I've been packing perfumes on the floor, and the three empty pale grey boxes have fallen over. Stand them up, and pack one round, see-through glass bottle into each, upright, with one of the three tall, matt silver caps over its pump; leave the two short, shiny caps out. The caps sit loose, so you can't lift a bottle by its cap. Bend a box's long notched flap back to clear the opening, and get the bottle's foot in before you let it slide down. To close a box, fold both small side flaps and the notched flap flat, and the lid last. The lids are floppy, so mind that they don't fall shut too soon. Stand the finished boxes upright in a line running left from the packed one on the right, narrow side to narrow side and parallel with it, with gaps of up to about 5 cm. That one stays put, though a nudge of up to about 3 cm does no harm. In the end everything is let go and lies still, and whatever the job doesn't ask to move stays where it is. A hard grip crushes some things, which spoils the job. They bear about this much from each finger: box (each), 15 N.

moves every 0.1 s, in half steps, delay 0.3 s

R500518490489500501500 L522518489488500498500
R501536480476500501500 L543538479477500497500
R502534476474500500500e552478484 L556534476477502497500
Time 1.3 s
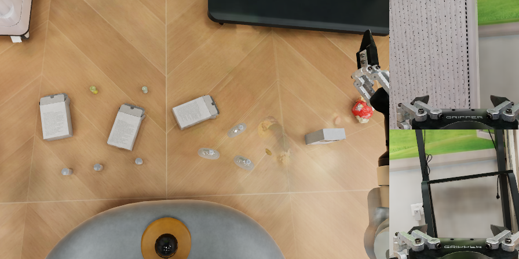C576 R583568304509500600599513491102e577569138 L390560305474503596596507526102e426571142

R502530476476500501500e563476487 L556534476477502497500e483488483
R493536476473496498500 L557538475474502497500e475488487
R493534476476498501500 L557536477474504497500
R498532477477500499500 L557534477475504495500
R502536476474500500500e539486503 L556534476475502495500e485498506
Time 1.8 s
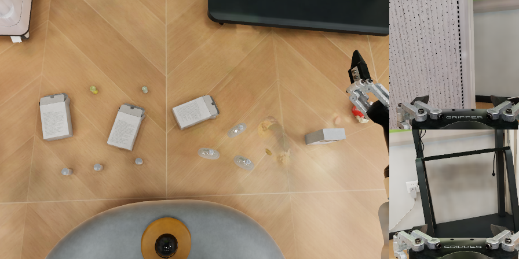C576 R583579299508523597599512489102e584566136 L401571299473525593596510525102e425569140

R502532478476498501500e549484507 L556532479478502495500e454488512
R498532477474496500500 L556532479477504497500
R499538476473498501500 L559538476474504497500
R502526481477500499500e539492519 L555532480476506501500e376444556
R504528483477500499500e548488524 L559534479476506498500e404454566
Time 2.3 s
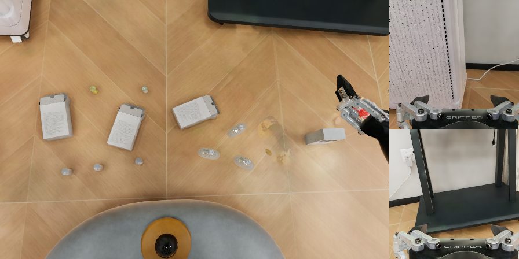C576 R583589292507546589599510487102e591564137 L414581293476547585597509523102e415566143

R498534480474496500500 L557536477474506497500
R498532483477498499500 L555532480478506498500
R502532481477498497500e606448548 L552534481478504498500e464480569
R498538477473496498500e602442556 L556540476474504497500e468480577
R502534481474496497500 L549534481476506498500
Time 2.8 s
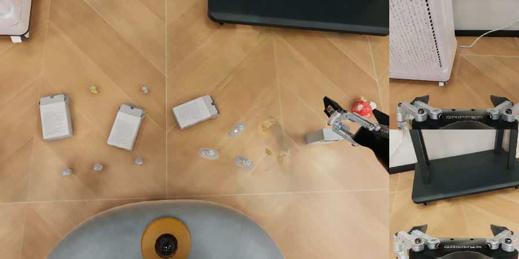C576 R584598287507564576598509484102e603560143 L426591286480566572598511518102e393556157

R502534481476496498500 L551534482477504497500
R501538480474498500500e564452558 L553538479475504495500e501500565
R505536481476498498500e558452558 L552536481475504495500e500496562
R507534482476496498500 L547536481477504497500
R505538478473498501500 L553540479475504495500
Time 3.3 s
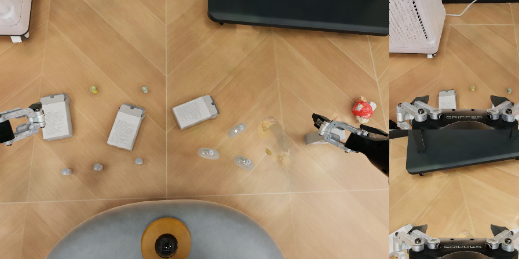C576 R583608280504581559598507484102e621550155 L440601280485582555599510512102e390555173

R507534482476498501500e537460559 L552538478475504495500e485470578
R508534484476498498500e537456565 L547536481477502497500e467440600
R509538479473498498500 L541538482476504498500
R507536482476498498500 L542538480477506497500
R507536482476498498500e520462563 L544538482477504497500e509476567
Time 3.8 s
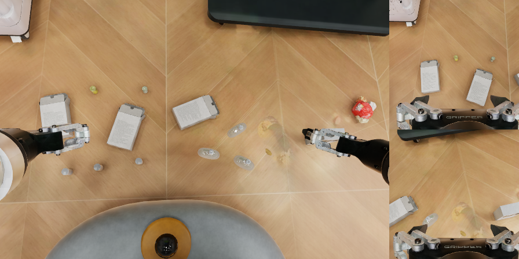C576 R583617274502592539599505484102e630540169 L453611273490593536599507508102e391552189

R505536481474498500500e522456567 L548540477475502495500e516480565
R513532485477498499500 L542534483478504498500
R512520492487500500500 L526522490488502498500
R508518494488500498500 L520518491490502497500
R503518490487498500500e507474539 L523520488487502497500e504476539
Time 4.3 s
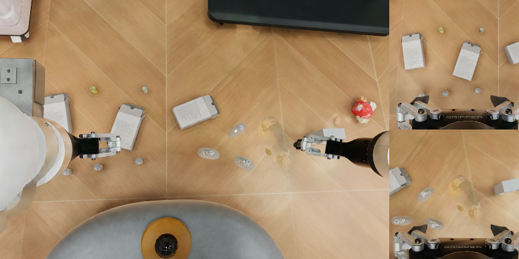C576 R583627268500599517599503485102e635532184 L465621267495599515600504504102e391545206

R506516492488498498500e507472539 L523520491488502498500e503468547
R509514495491500498500 L513514497492502501500
R505512497493500499500 L512512495493500499500
R502510494494500501500e502484523 L514510493494500498500e501476527
R501508496494500501500 L511510493494502498500e497466532
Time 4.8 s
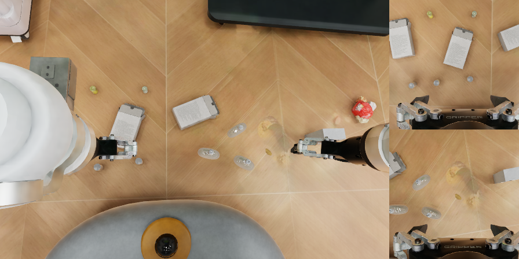C576 R583631266500600507599501486102e636528192 L470625265498600506600502502102e393542214

R507508495493500499500 L504508498494502501500
R504508495494500501500 L505510497
R501506498 L509508495496502499500e502476525
R501504498 L505504497e499474523
Re501490511 L493500505
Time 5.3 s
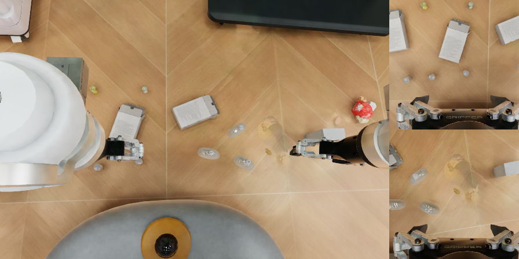C576 R584633264499600502599501485102e636526195 L473627264499600501600501502102e394538219

Re501490511 L496502502
hold
hold
hold
hold
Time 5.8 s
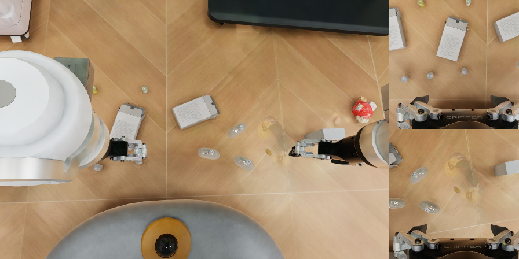C576 R583633264499600502599501486102e636525197 L473628263500600500600500501102e395536221

R476516504498500499492 L497524510500504500492
R450532508498502499492 L493546518500508500492
R427542510499500502484 L489562520499508502490
R449530505499500502484e478518536 L493544512499506502494e510480526
R454528509500502500484e479512538 L491544514499506502500e510474532
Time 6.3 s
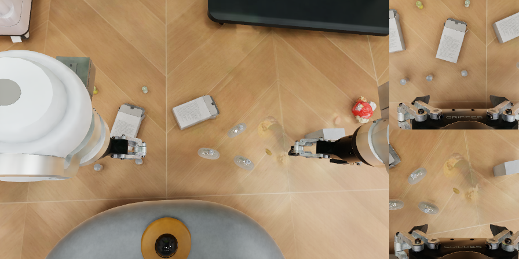C576 R580636265500600501599500484096e634527199 L473632266500600500600500498096e395536222

R449532512501500498484 L487550525500510503500
R433540509500500500484 L485560524500510503500
R451528506499500502484 L491544514
R454530506499500502484e472516534 L491546511499506502500e518490522
R448536509500502500484e465520539 L493554518500510500500e524486530
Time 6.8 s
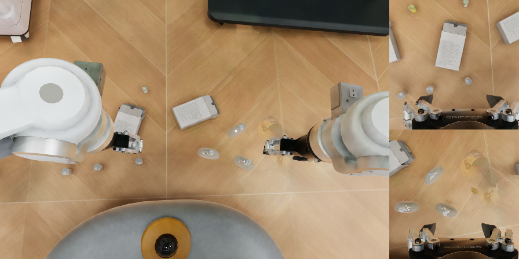C576 R566645267500600501599501483070e627535208 L471645271500600500600500490090e399534227

R433540509500500500484 L484558526500510503500
R451528509500500500484 L484542516500506503500
R454528509500500500486 L489544517499506502500
R450534511501502498491 L492554516499510502500e536494529
R435538506 L489560520499508502500e542490534
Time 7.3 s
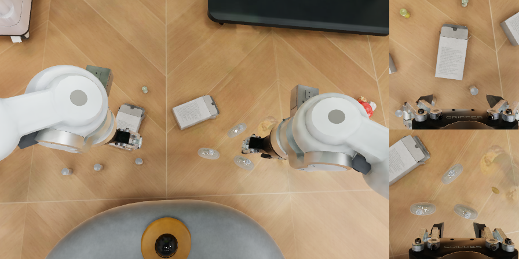C576 R553653269499600500598501482043e618542215 L469656275500600500599500484090e405534232

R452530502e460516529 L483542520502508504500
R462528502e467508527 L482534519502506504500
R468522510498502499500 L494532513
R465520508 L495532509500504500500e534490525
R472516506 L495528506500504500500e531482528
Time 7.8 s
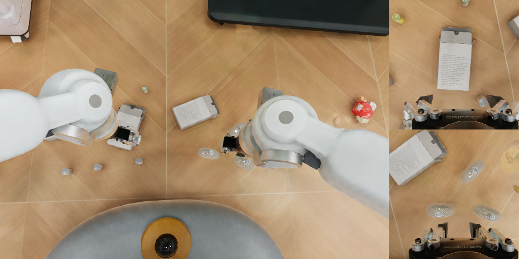C576 R543660270500600501598501481035e609548220 L468667280499600500597501477090e412534236

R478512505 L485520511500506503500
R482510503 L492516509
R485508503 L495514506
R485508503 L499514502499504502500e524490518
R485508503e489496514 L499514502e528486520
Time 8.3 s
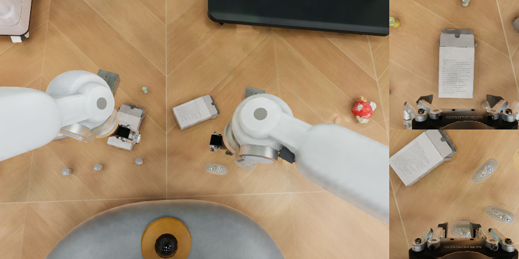C576 R536664272499600500598500480035e603550223 L467673282500600500597500474090e418533240

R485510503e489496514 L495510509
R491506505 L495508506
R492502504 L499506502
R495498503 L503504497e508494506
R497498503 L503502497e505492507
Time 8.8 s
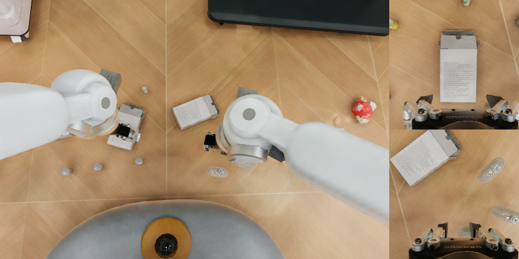C576 R533666272500600500598500480035e601550225 L466676283499600500596501473090e422532242

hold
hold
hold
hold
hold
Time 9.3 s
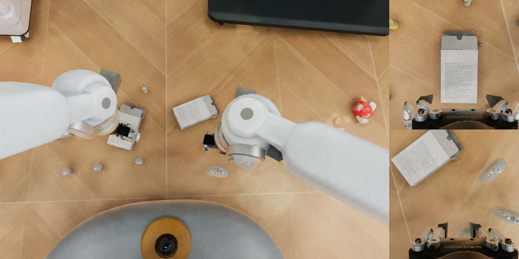C576 R533666272500600500598500480035e600550225 L466676283499600500596501473090e423532243

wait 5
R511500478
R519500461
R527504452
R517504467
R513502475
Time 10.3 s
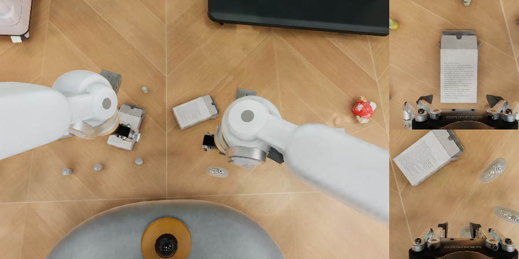C576 R534666270499600501598501480035e602550224 L466676283499600500596501473090e423532243

R512502476
R516504474500502500500
R513504477
R512502479
R511502480
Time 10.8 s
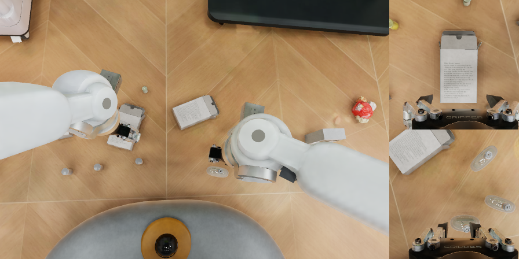C576 R537666264499600501598501480035e607549220 L467676283499600500596501473090e423532243

R511502480
R512504482
R509504486
R506504492
R504502495
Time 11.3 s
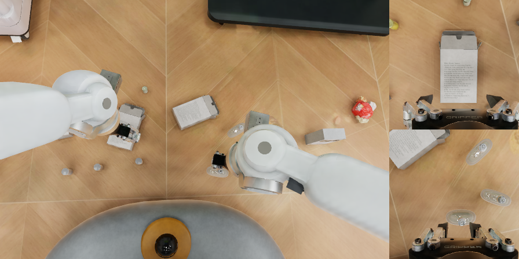C576 R539666260499600501598501480035e609549218 L467676283499600500596501473090e423532243

R504502495
R505502497
R507502495
R505502497
hold
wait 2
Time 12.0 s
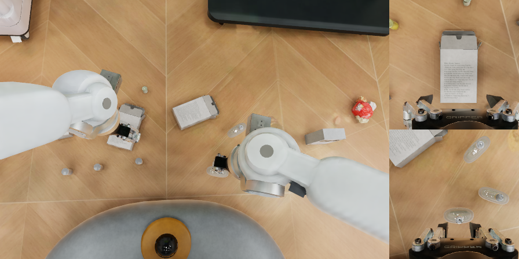C576 R540666259499600501598501479035e610549218 L467676283499600500596501473090e424533243

L500528500
L499554502
L494572498
L490572500
L490544500500500503495
L488516498500500503495
L490502502502500501492
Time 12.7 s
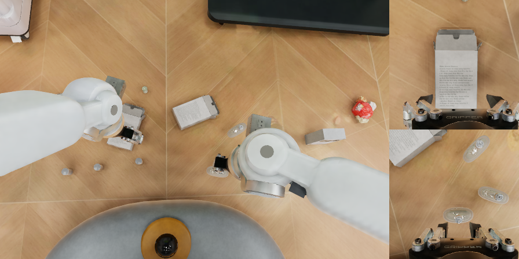C576 R540666259499600500598501479035e610549218 L468688283500600500596499472090e430539241

L494500501500500500492
L493500499500500500492
L493500502500500500492
L494500501500500500492
L497500500500500500492
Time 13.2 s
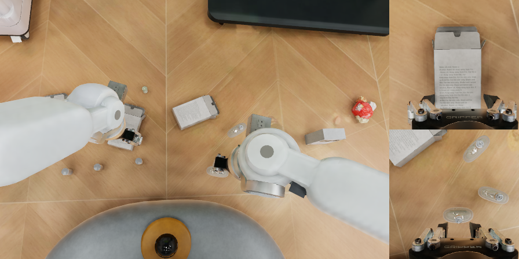C576 R540666259499600500598501479035e610549218 L467690283500600500596500472079e434542240

L497500500500500500494
L500500500500500500495
L500500500500500500495
L497488500500488500506
L497476500500476500500
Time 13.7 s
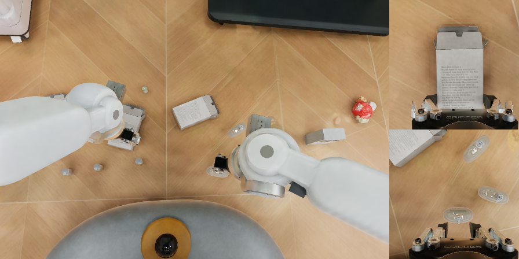C576 R540666259499600500598501479035e610549218 L467690283500600500596500472075e433542240

L503482503500468500500
L509492502501464498500
L508500496500462497500
L502502494498462499500
L501502498498462499500
L503502500501462498500
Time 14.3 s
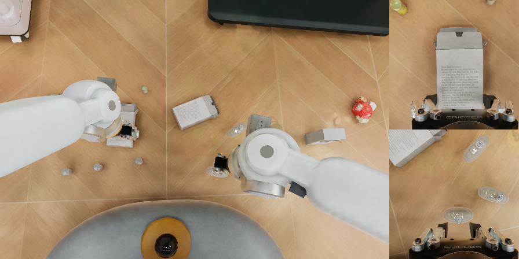C576 R540666259499600500598501479035e610549218 L465687283499600500600501500075e428542238

L498502499501460498500
L502500494498462499500
L503500497498462499500
L503500500500462497500
L501502498500462500500e487530469
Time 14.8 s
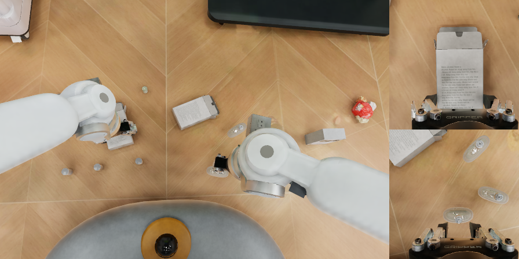C576 R540666259499600500598501479035e610549218 L464687283499600500594501534075e426545235

L503502497500462500500e488534464
L512502495499458494500
L504500495500460497500
L500500497498462499500
L504502495498462499500e500530466
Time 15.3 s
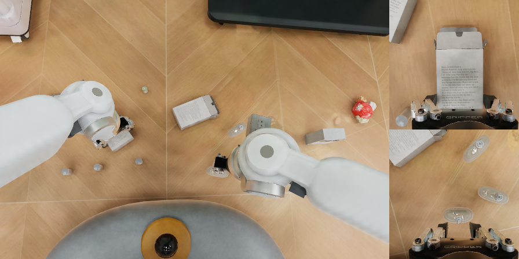C576 R540666259499600500598501479035e610549218 L464687283499600500577501564075e424550229

L501502498498462499500e501536462
L508502494499458494500
L504502498500460497500
L503500497498462499500
L503500497500462500500e510528469
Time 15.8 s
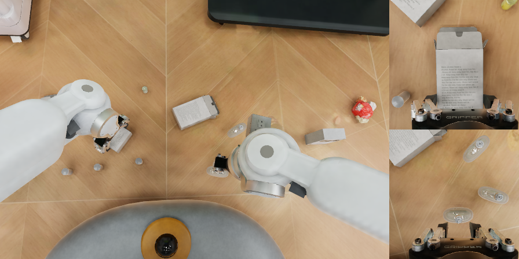C576 R540666259499600500598501479035e610549218 L463687283499600500551501586075e423555223

L507502498501462498500e512532463
L515504491499458494500
L508500496498460496500
L506500499500462497500
L507500501501462498500e519524474
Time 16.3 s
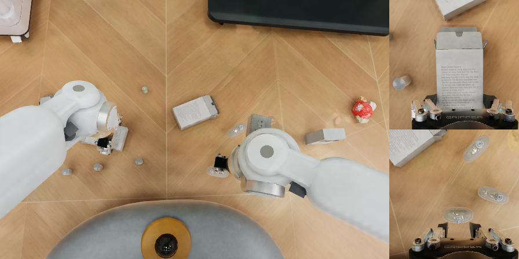C576 R540666259499600500598501479035e610549218 L461687283499600500518500598075e424560217

L507502495498462499500e523526469
L514502493498460496500
L507510498500468497500
L505522497500476497500
L507516495498486499514e526512490
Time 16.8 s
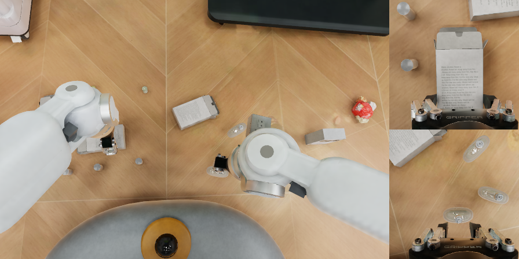C576 R540666259499600500598501479035e610549218 L461687283499600500484500599075e428564213

L505508494498494499512e515508491
L508502496500498497509
L505502497
L503502497
hold
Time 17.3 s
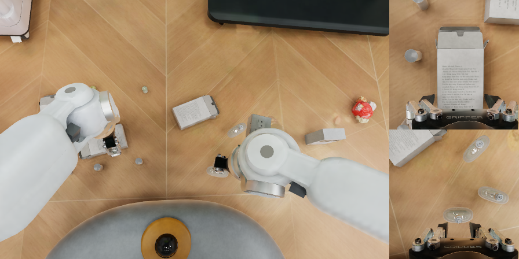C576 R540666259499600500598501479035e610549218 L461690283500600500473500596086e431566211

hold
L497500497504500485500
L491500495509500471500
L472502493508498468500
L477502494510498466500e474514447
L484500497510498469500e490516453
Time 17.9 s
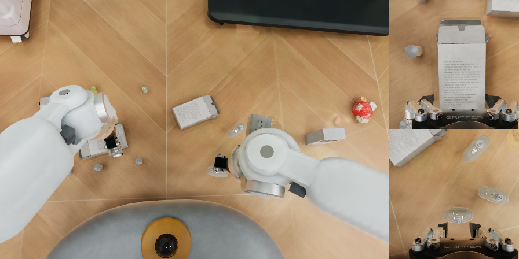C576 R540666259499600500598501479035e610549218 L462690283511599503474500597086e428567207

L484502492507494469500
L485502496505496478500
L480504496505498481500
L488500495508500475500e512508492
L479504493505498481500e516508493
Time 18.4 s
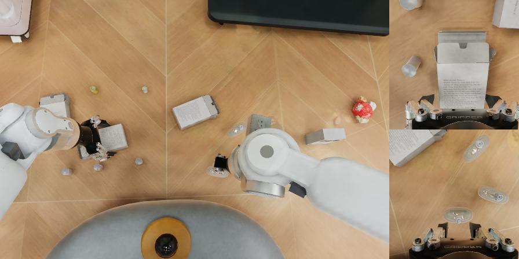C576 R540666259499600500598501479035e610549218 L458690282536593510473500596086e422569198

L491504495500494490500
hold
L504500501
hold
hold
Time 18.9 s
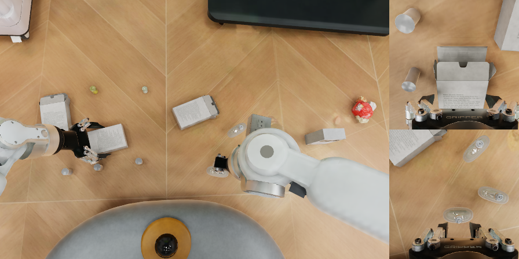C576 R540666259499600500598501479035e609549217 L456690281548587514473499596086e422570197

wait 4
R501522496500498500500
R501544493501496498500
R499554489
R495550491
R498530496499498502495 L500500500500500500495e513504497
R500512497499498502495 L500500500500500500495e513506497
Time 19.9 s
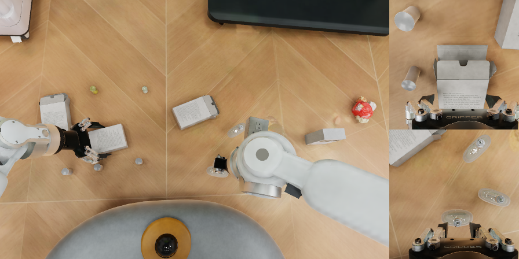C576 R540673259500600501598500481035e608550217 L456690281548587514473499596086e423570197

R500502500500500500492 L503498500500498497492
R497500500500500500492 L500502497500500500492
R497500500500500500492 L495502496499500502492
R498500499500500500492 L497502497499500502492
R500500500500500500492 L500500500500500500494
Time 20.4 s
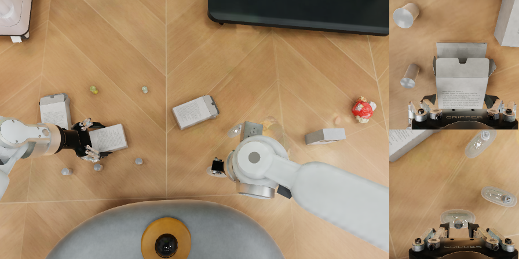C576 R540676258499600501598501481027e606552217 L456690281549586514473499596077e424570197

R500500500500500500492 L502500501500500500495
R500500500500500500492 L501500498500500500495
R500500500500500500493 L503500500500500500506
R500500500500500500494
R500500500500500500495
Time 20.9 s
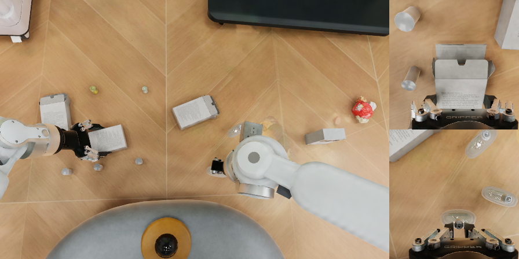C576 R540676258499600501598501482014e606552217 L456690281548587514473499596074e424571197

R500500500500500500495
R500500500500500500506 L500470500498500509500
L500440500495500519500
L502420507497504523500
L510434510508516512500
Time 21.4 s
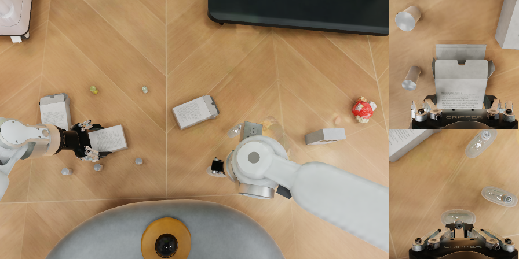C576 R540676258499600501598501482014e606552217 L456689280545588512472501596075e423571195

L514454509517530501500
L504478495518534500500
L506482499521534499500
L508484499521534499500
L508486496520534501500
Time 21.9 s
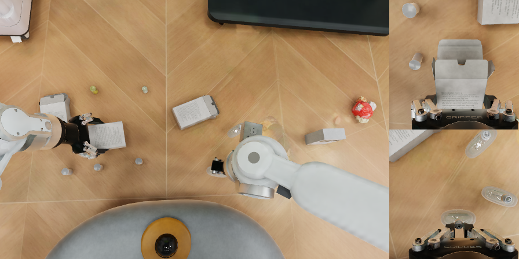C576 R540676258499600501598501482014e606552217 L458675282539591513488491599075e418571188

L508488499521532499500e487496487
L511488499521534499500e489498488
L511490499521532499500
L513490500523532501500
L514494499523532501500
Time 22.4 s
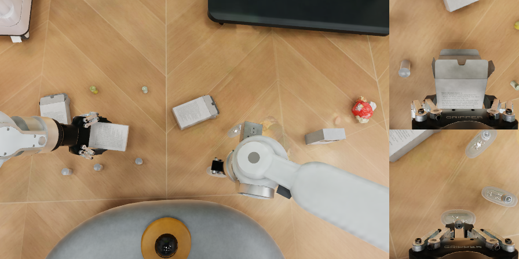C576 R540676258499600501598501482014e606552217 L461672282545588517518472594074e414569186

L518496497523532501500
L517498498523530503500
L518498500523530503500
L523498501524532502500e468478517
L521500499524532502500e462474524
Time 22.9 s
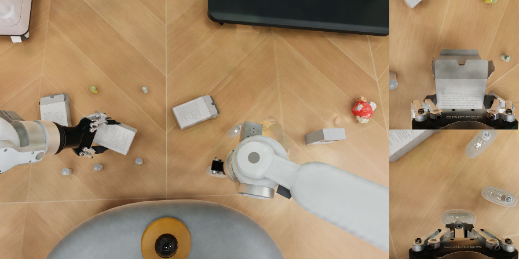C576 R540676258499600501598501482014e606552217 L465670283550584522543454577074e410567186

L515504494525532505500
L519504495525530505500
L521502497525530505500
L520500498525530505500e476476529
L518502500525528505500e473472532
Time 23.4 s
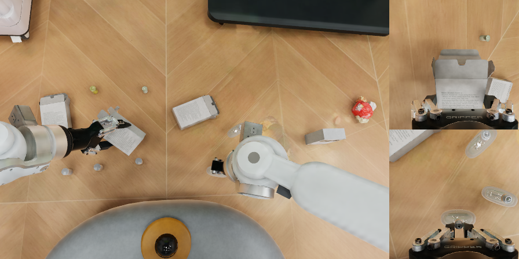C576 R540676258499600501598501482014e606552217 L472670284555579527562440550074e405563189

L515504497528530507500
L519504495526528506500
L518504497526528506500
L517502501527528504500e494486523
L520502501527526504500e494488523
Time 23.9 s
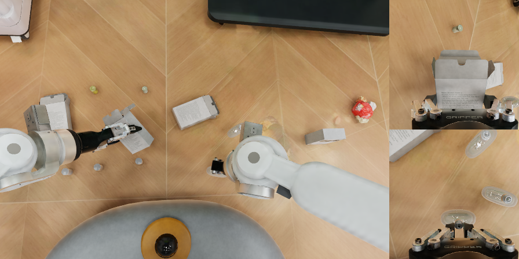C576 R540676258499600501598501482014e606552217 L478669284559574531574434516074e401560194

L517504498528526507500
L518504497529526509500
L520502498529524509500
L524500499528524507500
R497470500500502500500 L521502499525522505500
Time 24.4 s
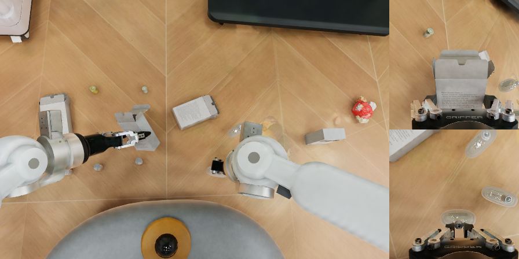C576 R540676258499600501598501482014e606552217 L484669285564568536577439480074e401558198

R494440501500504500500 L517502501523518506500
R490432510 L511504499519514505500
R473442520502516501500 L517502498522518505500
R459450521502530501500e484516497 L517502501528522507500
R443452525503536503500e474522500 L517504501531522510500
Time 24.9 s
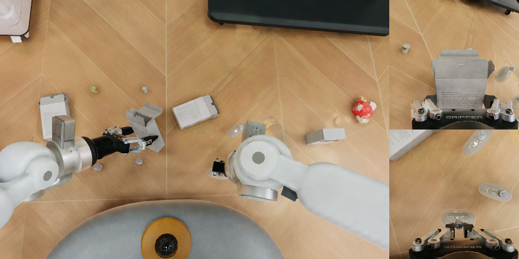C576 R539668257500600500598500480014e607551217 L489669285567563539574451454074e403559201

R438456519500538503500 L518506500531520510500
R441460519500536503500 L517508498531520510500
R443460523502536501500 L516510500531520510500
R444460521502536501500 L512512502531520510500
R439458520500536503500 L513512500531520510500
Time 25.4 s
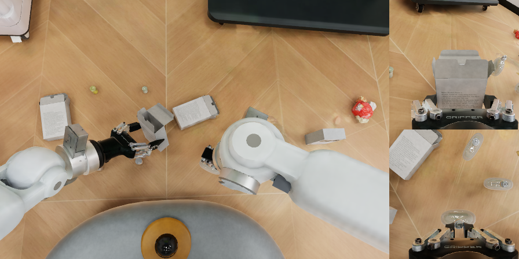C576 R529658263500600501587500450014e603553219 L495669286570557543565473429074e406560203

R447460521500532503500e469496531 L507516501526516509500e524514499
R455464520500528503500e475488537 L503518500519510508500e523514498
R469472521503522500500 L500516500513506506500
R481484510501510498500 L498510499507504504500
R482488506500508500500 L498514499
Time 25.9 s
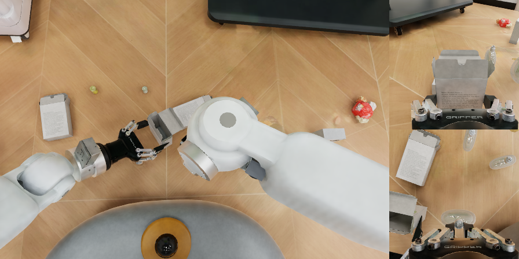C576 R516649267500600500567500426014e595555223 L498672286573551546554497416074e411562204

R485486511500512500500e496480527 L497518500
R483484512502512501500e495476532 L498520499
R489484517503508500500 L496518499502502501500
R486488507500508500500 L494518498
R485490506500508500500 L494518498
